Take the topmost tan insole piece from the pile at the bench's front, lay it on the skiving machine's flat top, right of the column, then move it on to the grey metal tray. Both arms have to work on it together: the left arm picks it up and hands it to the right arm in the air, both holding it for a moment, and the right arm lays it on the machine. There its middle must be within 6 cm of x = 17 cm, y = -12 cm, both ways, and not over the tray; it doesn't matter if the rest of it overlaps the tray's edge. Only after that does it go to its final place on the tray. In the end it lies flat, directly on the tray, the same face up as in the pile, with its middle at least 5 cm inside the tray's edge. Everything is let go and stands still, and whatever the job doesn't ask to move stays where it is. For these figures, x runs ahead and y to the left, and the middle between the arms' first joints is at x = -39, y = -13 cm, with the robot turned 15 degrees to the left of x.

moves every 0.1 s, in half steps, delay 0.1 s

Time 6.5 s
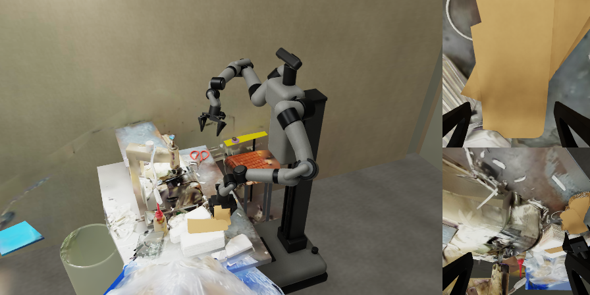C535 R485770668478589461588501453089e531717756 L502825578496600500599504515079e588745563

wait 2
L501508498
L501516498
L503518499
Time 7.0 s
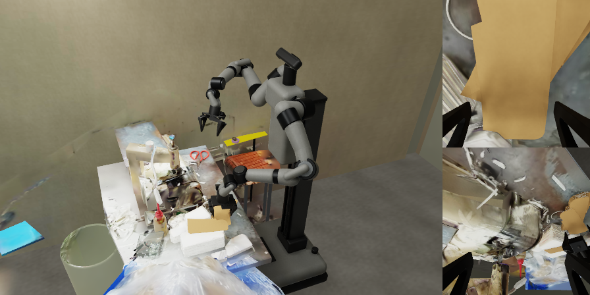C535 R485770668478589461588501453089e531717756 L502827577496600499599504516079e588746563

L502518501
L499510502
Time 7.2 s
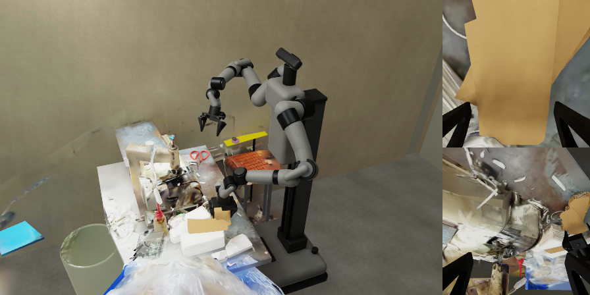C535 R485770668478589461588501453089e531717756 L502828577496600499599504516079e588747563

L502504501
L502504501501500498495
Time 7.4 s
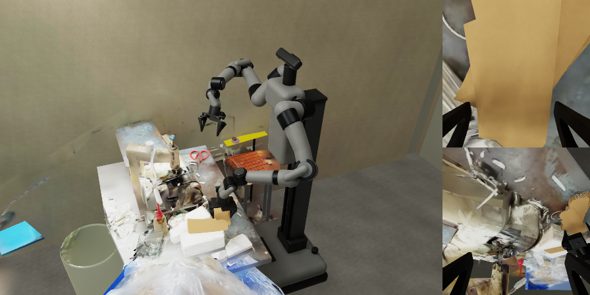C535 R485770668478589461588501453089e531717756 L501829577496600499599504516079e587747563

L502504501501500498495
L504502501501500498490
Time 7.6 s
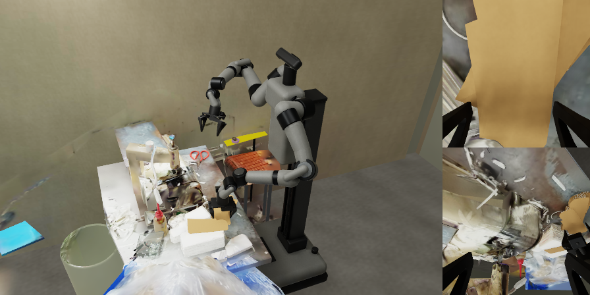C535 R485770668478589461588501453089e531717756 L501829577495600499599505516075e587747564

L506504500501500498490
L506502502501500498490
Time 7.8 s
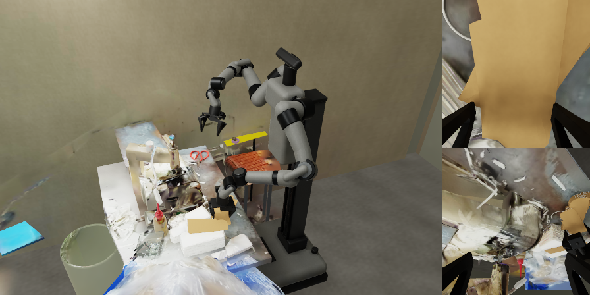C535 R485770668478589461588501453089e531717756 L501829577495600499599505516068e587747564

L504502501501500498490
L504502501501500498495
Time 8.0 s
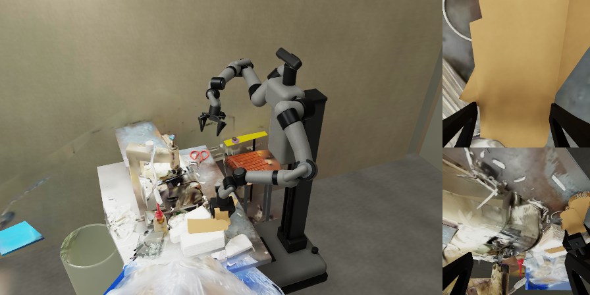C535 R485770668478589461588501453089e531717756 L501829577495600499599505516067e587747564

L504502501501500498495
R500502494500498500500 L503494510501500498495
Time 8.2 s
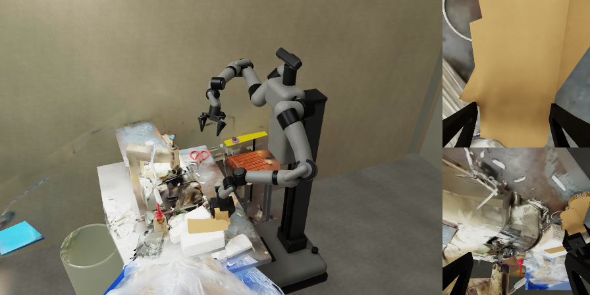C535 R485770668478589461588501453089e531717756 L501829577495600499599505516067e587747564

R502506488 L503484516500500500505
R503506486498498499500 L502476524
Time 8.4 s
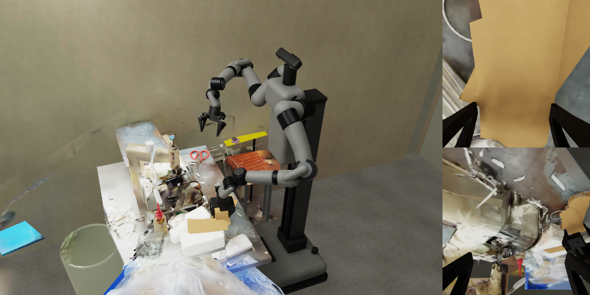C535 R485771667479589460589500454089e531717756 L502828579496600500599504515067e587747564

R503506486 L496472518
R501506485499498502500 L490468511
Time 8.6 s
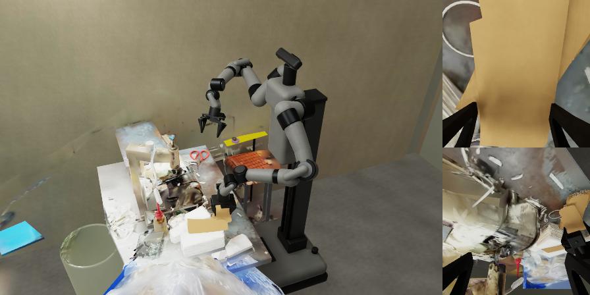C535 R485771665479589459589500454089e530716755 L502827582497600501599503515067e588747564

R500506487 L491468514
R502508488 L487466512
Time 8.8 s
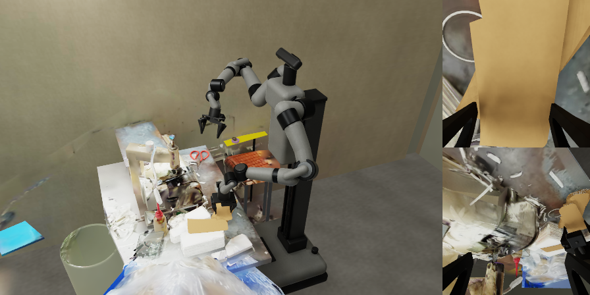C535 R485771664478588459589501455089e529716755 L503825584497600501599503515067e588747563

R503508486 L487466512
R505508487498498499500 L489466513
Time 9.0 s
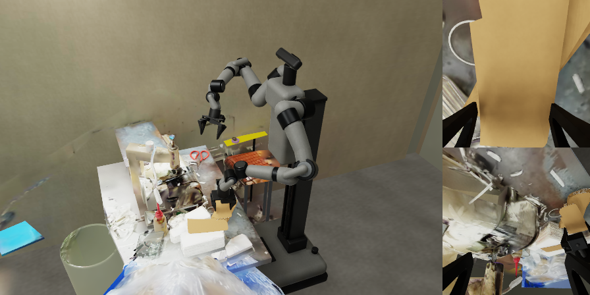C535 R485772662478589459589501455089e528715754 L502823585497600501599503515067e587746563

R503506486 L487464517
R505508487e487482495 L486464514
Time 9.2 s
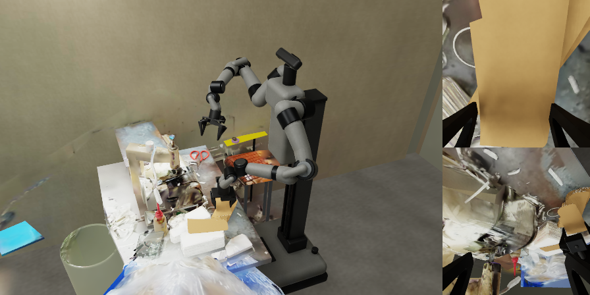C535 R486773661479588458589500455089e527714754 L502821587497600500599502515067e587746563

R502504490e487480495 L488470510
R501498485500496506500 L486472510499502502500
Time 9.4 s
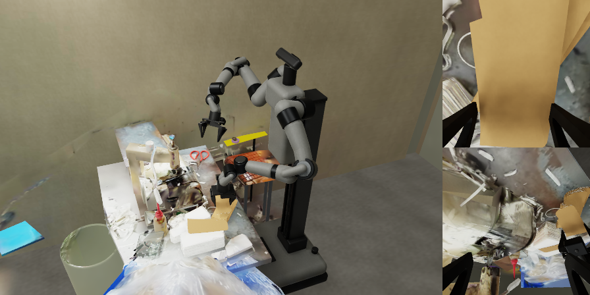C535 R486775661481589458589498455089e526713753 L502818588497600500599503515067e586745563

R499498478498496506500 L481470512499506502500e479478492
R506508477 L476464514499508504500e476474491
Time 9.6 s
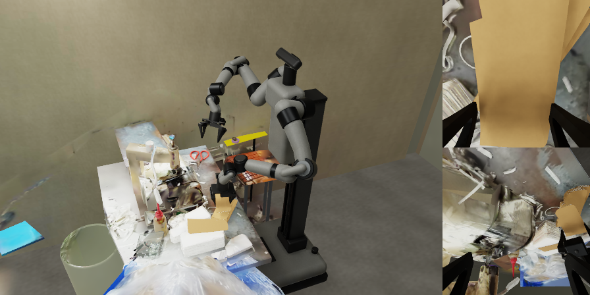C535 R486774658480588456590499456089e524712753 L502817590498600500599502513067e585744563

R505510476501498503500 L473462509499506504500
R506510477499498502500 L474464507499506504500
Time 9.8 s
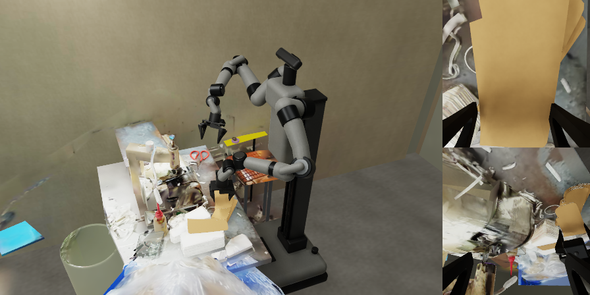C535 R486775656479587456590500457089e523711751 L500814591497600500599503510067e583742562

R506510479 L480468514499508502500
R504506484499498502500 L483476511499506502500
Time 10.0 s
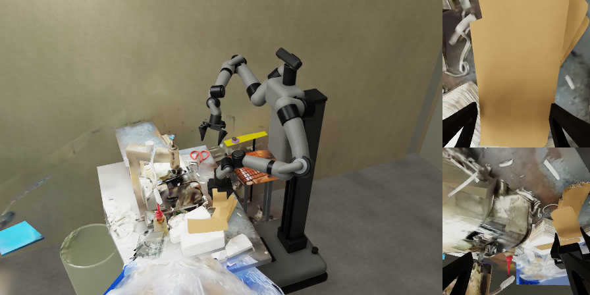C535 R486776653479587456590500457089e521710750 L499812592498600500600502509067e582742562

R504506484 L479474511499508502500e479476494
R501508479499498502500 L475472510499512502500e475470493
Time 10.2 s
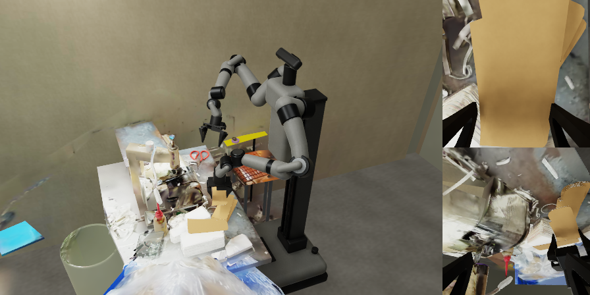C535 R487777652479587455591500458089e520709749 L498811594499600500600501506067e580740562

R503510475 L468466507500514504500
R505510474497498501500 L464466506500514506500
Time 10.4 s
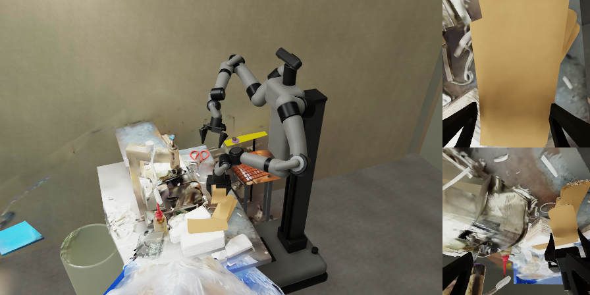C535 R487778649479587455591500459089e518708747 L496809595499600500600501500067e578738561

R505510474 L469468510499514504500
R501508479e481476482 L472472507499512504500
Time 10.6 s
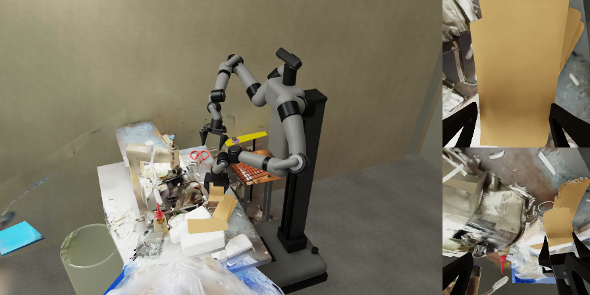C535 R488779647480586454591499459089e516707745 L494807596498600501600502495067e577738561

R501506481499498504500e482474480 L474472507499512504500e475472497
R503506480 L474474507499512502500e474470497
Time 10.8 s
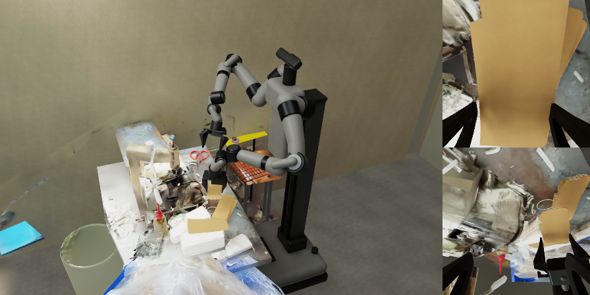C535 R487780645479586453591499459089e514705744 L493806597499600501600501491067e575736561

R509508476499496502500 L466468507500514504500
R506510477 L460464509500514506500
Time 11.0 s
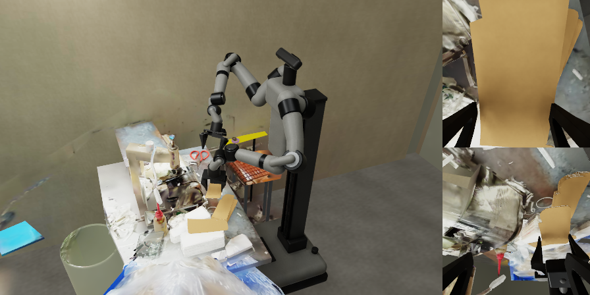C535 R488781642479585452592500461089e513704741 L491804598499600501599501486067e573734561

R504510478499498502500 L468468507499512504500
R503506480 L472470507499512502500
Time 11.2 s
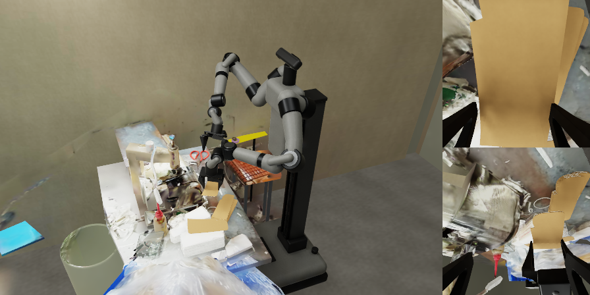C535 R489782640480585452592500461089e511703739 L488802599498600501598502481067e571733561

R500504483e486482480 L475472506499510502500e477470500
R499502485499498502500e488478481 L475474506499510502500e477466500
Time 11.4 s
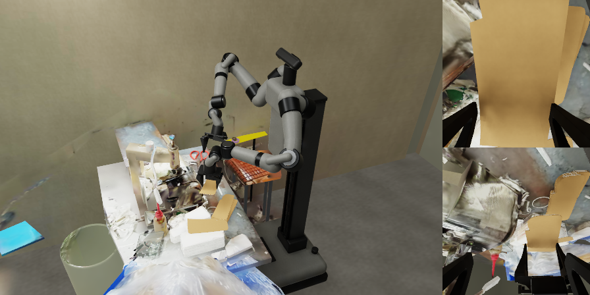C535 R489783638480585451592500462089e510702737 L487800600499600501598501478067e569732562

R500504489 L473474505500510506500
R502502490 L472474507500508506500
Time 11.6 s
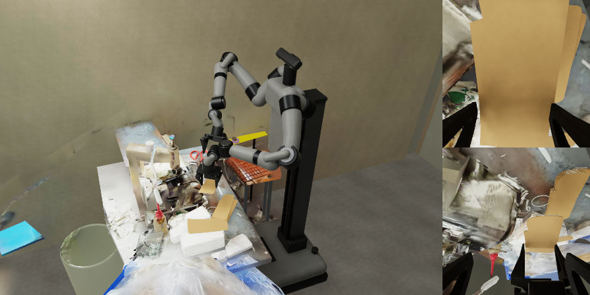C535 R489783637480585451593500463089e509701736 L486799600499600501597501474067e567730562

R502502490499500502500 L476478506500506504500
R500502489 L477478504500506504500
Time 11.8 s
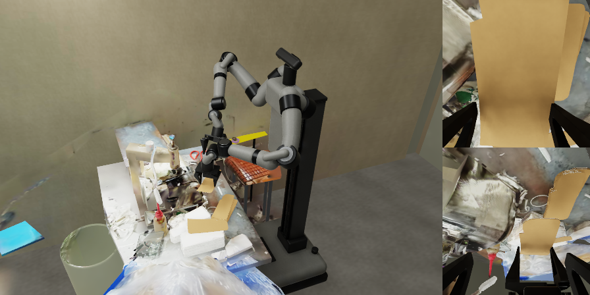C535 R489783636480585451593500463089e508700735 L484798601498600501596502472068e566729562

R501502492e492484486 L482478504500506504500e485472501
R499500491e493480485 L484480503499506502500e483470500
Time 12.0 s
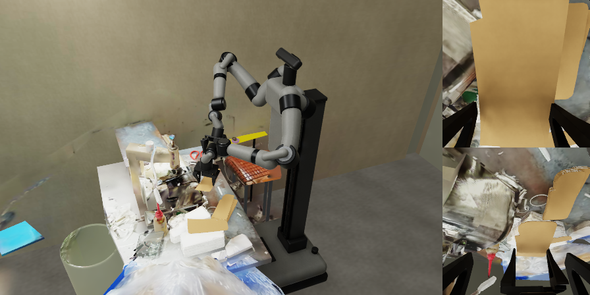C535 R489784635480584450593500463089e507699734 L483797601499600501595501470068e565728562

R500500496499500502500 L480478503499506504500
R504502495 L480480503500504506500
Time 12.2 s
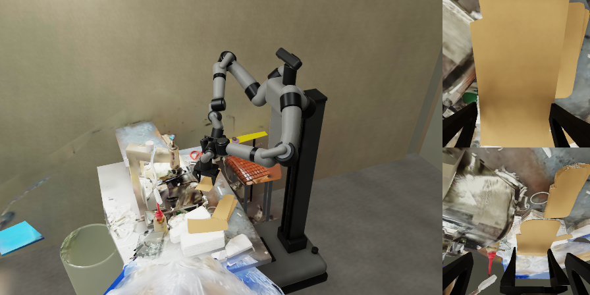C535 R489784634479584450593500463089e507698733 L483797601499600501595501468068e564726562

R503502497 L485482505
R503502497e494486487 L483482505500504504500
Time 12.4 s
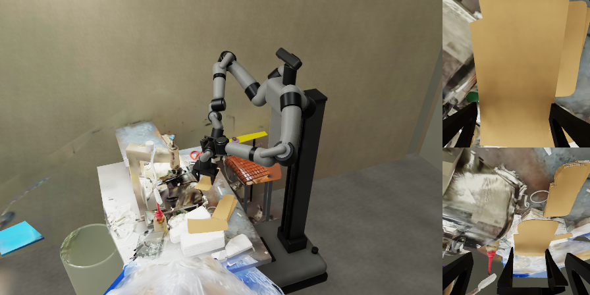C535 R489784634479584449593500463089e506698732 L482796602499600501594502467068e564726562

R502502494e495484485 L482480504500504504500e486476503
R504502495 L482480504501504503500e484472503
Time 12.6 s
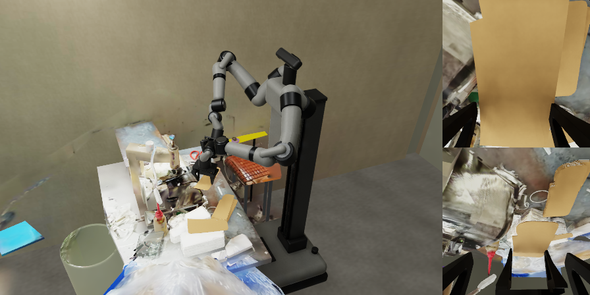C535 R489784634479584449593500462089e506697731 L482796602499600501594502466068e563725562

R505502493500498500500 L480480503500504504500
R503502492 L479480505500506506500
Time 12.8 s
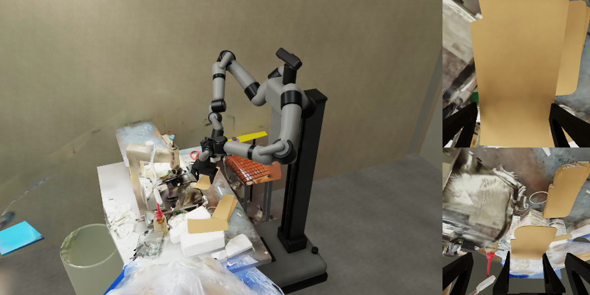C535 R489785633480584449593500463089e505697730 L481795602499600501593501464068e562723563

R503500492 L482482508500506504500
R501500492 L482482504500504504500
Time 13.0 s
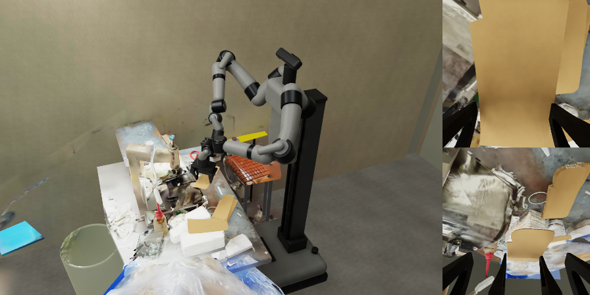C535 R490785633480584450593500463089e505696729 L480794603499600501593502462068e561723563

R501500492 L484482503
R500498496e497488490 L487484501e491482501
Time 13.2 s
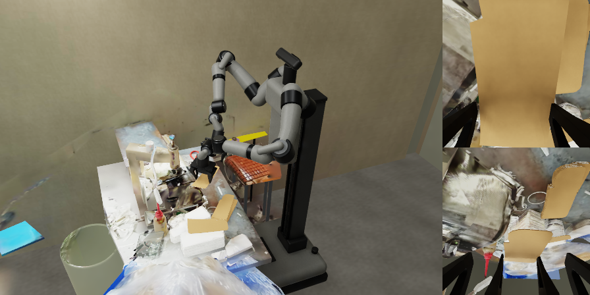C535 R490785632480584449593500464089e505696729 L479794603498600502592502462068e561722563

R501496498e498488493 L489486502e493482502
L489486502
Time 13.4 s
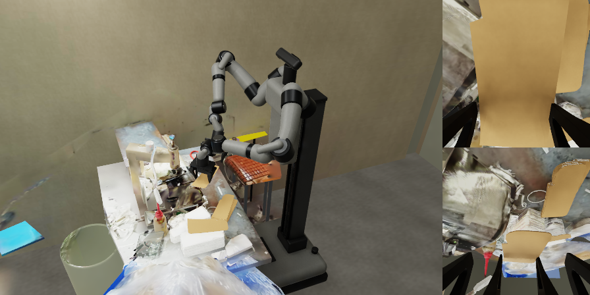C535 R489785632479583449593501463089e505696728 L479794603499600501592502461068e561721563

R504500501 L489488502
R506502500 L489490502
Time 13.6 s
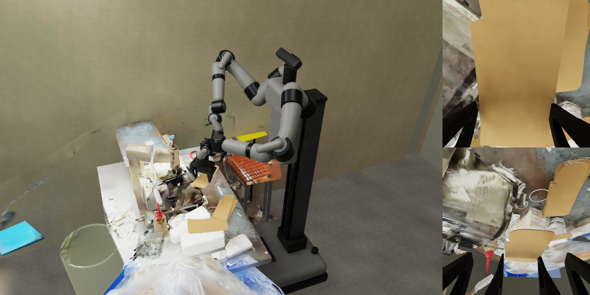C535 R489785632479583449593501463089e505695728 L479793603499600501592502461068e560721563

R504500500 L492492504
R504500501 L496494500
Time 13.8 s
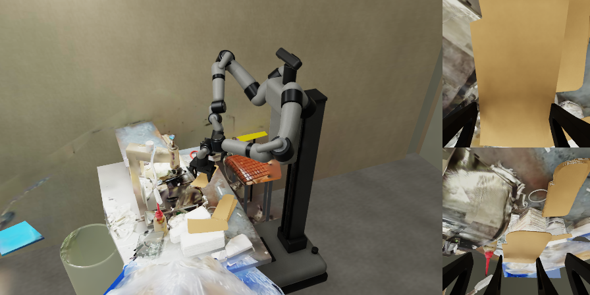C535 R490785632480584449593500463089e505695728 L478793603498600502592503461068e560721563

L497496501
hold
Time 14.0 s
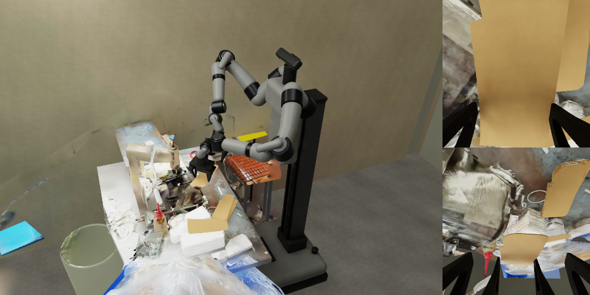C535 R490785632480584449593500463089e505695728 L478792603497600502592503461068e560721563

hold
hold
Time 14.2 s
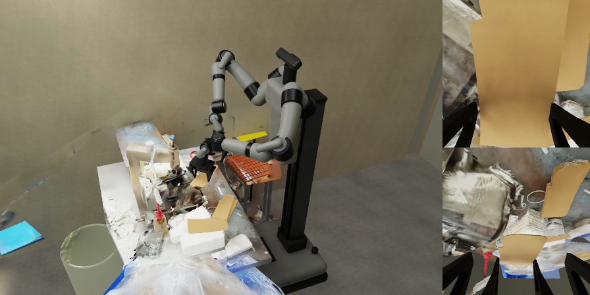C535 R490785632480584449593500463089e504695728 L478792603497600502592503461068e560721563

R496510488498502499495
R495520479498506499495
R497518484499506497494
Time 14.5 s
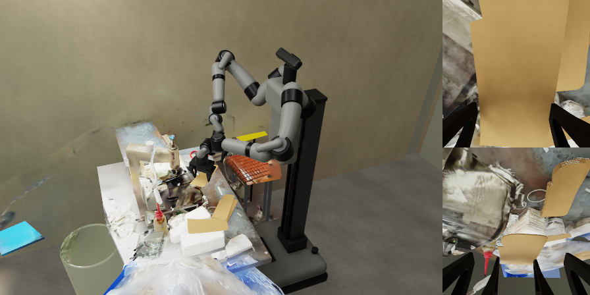C535 R489787630479583449592500462084e504696726 L478792603497600502592503461068e560721563

R501514485499504497492
R494512481499506497493e489494472
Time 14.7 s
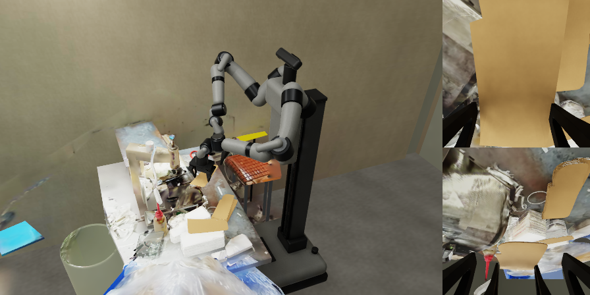C535 R490788629479584449592499461078e503696724 L478792603497600502592503461068e560721563

R496514482499506497500e488492470
R497510490
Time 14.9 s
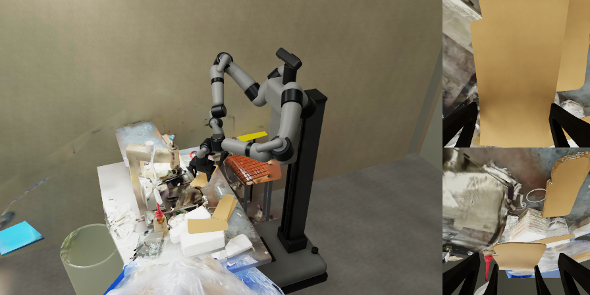C535 R490789627479583449591497459076e502696722 L478792603497600502592503461068e560721563

R493510495
R492510493
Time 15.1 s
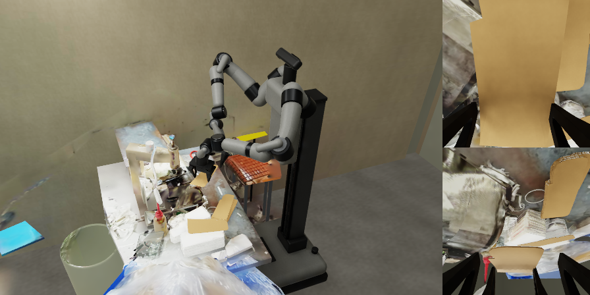C535 R490790626479583449591498459076e501696721 L478792603497600502592503461068e560721563

R494508493
R496510494
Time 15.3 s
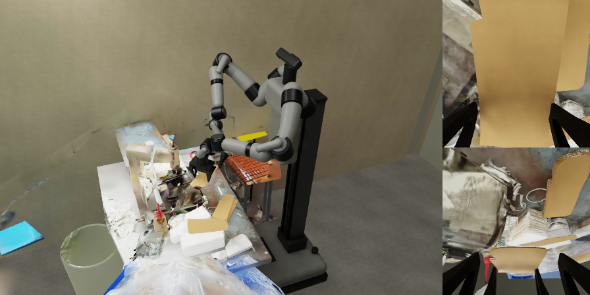C535 R490791626479583449591498459076e501696720 L478792603497600502592503461068e560721563

R493512491
R494508493e495496483
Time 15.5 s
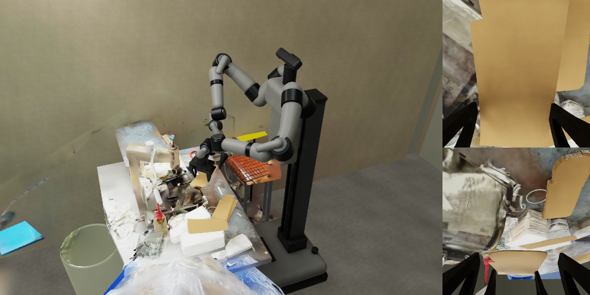C535 R489792625479583449591498459076e500697719 L478792603497600502592503461068e560721563

R497504497e498492489
hold
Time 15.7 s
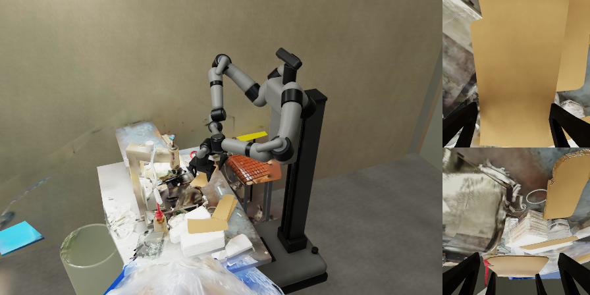C535 R489792625478583449591498458076e500696718 L478792603497600502592503461068e560721563

R499500497499500497495
R501500498499500497495
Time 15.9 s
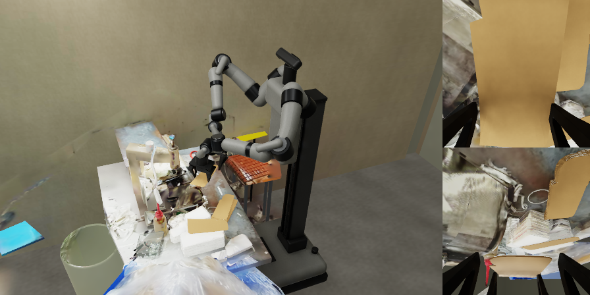C535 R489792625478583449591498458074e500696718 L478792603497600502592503461068e560721563

R503502499501500498490
R500502500500502500490
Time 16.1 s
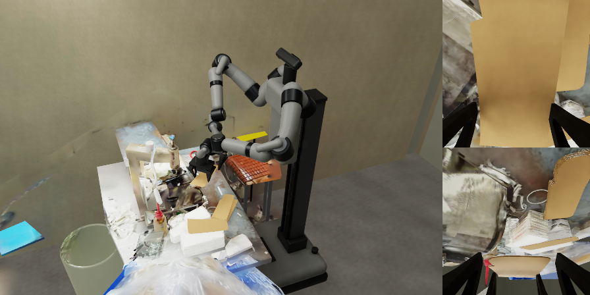C535 R489793625479584449591497458067e500696718 L478792603497600502592503461068e560721563

R498500499500500500490
R498500499500500500490
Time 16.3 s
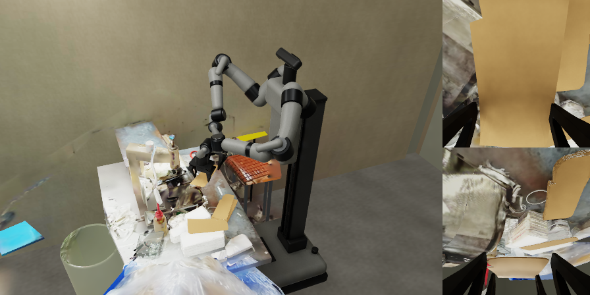C535 R489793625479583449591497458059e500696718 L478792603497600502592503461068e560721563

R500500500500500500490
R503498499500500500490
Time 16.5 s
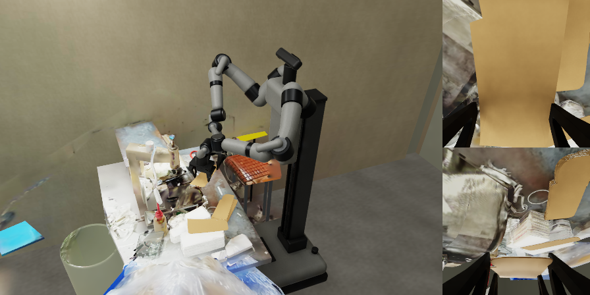C535 R488793625479583449591498458054e500696718 L478792603497600502592503461068e560721563

R500500500500500500490
R500500500500500500495
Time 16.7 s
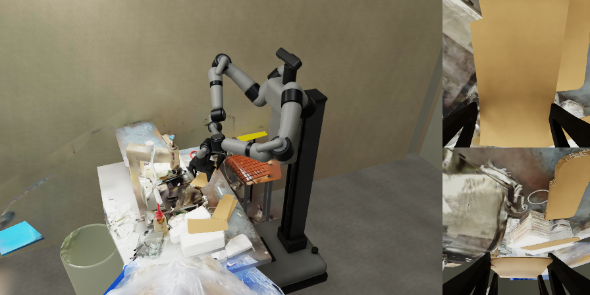C535 R488793625479583449591498458054e500696718 L478792603497600502592503461068e560721563

R500500500500500500495
R500500500500500500495
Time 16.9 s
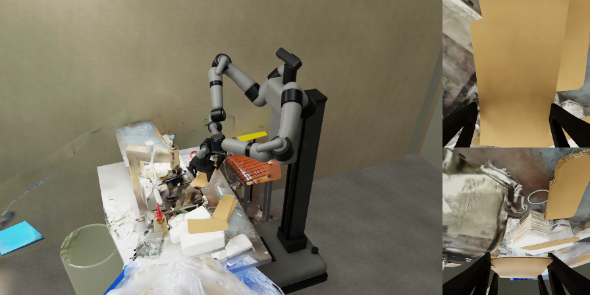C535 R488793625479583449591498458054e500696718 L478792603497600502592503461068e560721563

R500500500500500500505
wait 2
L500500500500502500524
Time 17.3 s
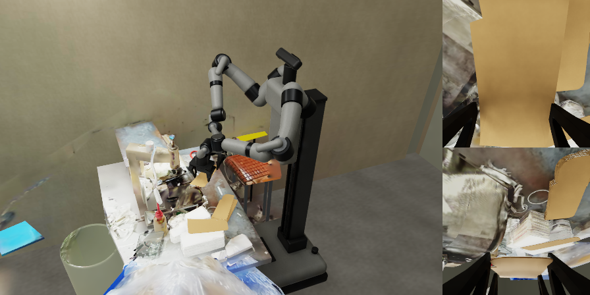C535 R488793625479583449591498458054e500696718 L478792603497600502592503461068e560721563

L500500500500502500524
L501500498500500500516
